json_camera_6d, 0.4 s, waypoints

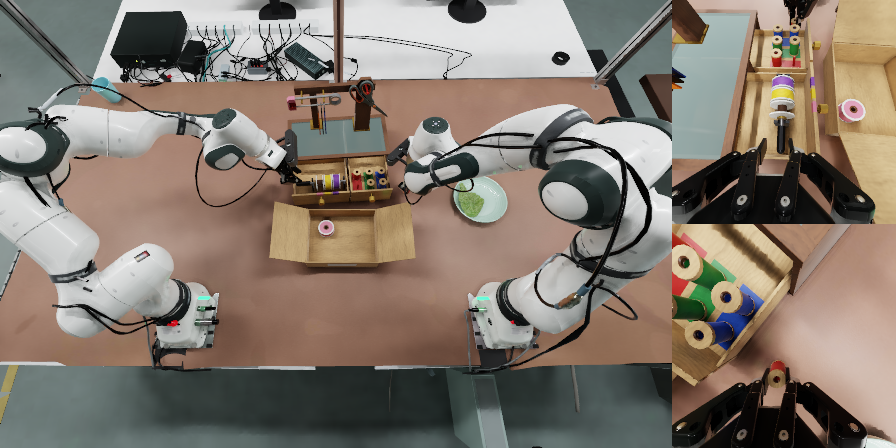R 277 -140 1121, 2 36 93, 71 -66 24, 29. L -139 -175 1066, 46 29 84, 7 93 -37, 38. Camera 1027, -1 -37 -93
{"right": {"position": [0.277, -0.140, 1.121], "rotation": [-0.706, -0.655, 0.270, 0.708, -0.663, 0.245], "gripper": 0.029}, "left": {"position": [-0.139, -0.175, 1.066], "rotation": [0.884, -0.230, -0.407, 0.073, 0.928, -0.366], "gripper": 0.038}}

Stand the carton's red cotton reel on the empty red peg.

{"right": {"position": [0.275, -0.150, 1.092], "rotation": [-0.707, -0.652, 0.274, 0.707, -0.661, 0.250], "gripper": 0.000}, "left": {"position": [-0.139, -0.175, 1.066], "rotation": [0.884, -0.230, -0.407, 0.073, 0.928, -0.366], "gripper": 0.038}}
